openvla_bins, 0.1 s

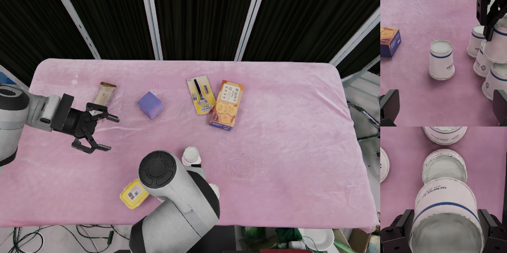R -42 197 694, 5 38 93, 1 93 -38, 58. L -237 23 685, 85 31 42, -16 92 -36, 85. Camera 863, 1 -37 -93

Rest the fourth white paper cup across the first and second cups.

128 128 128 128 128 128 254 128 128 128 128 128 128 255
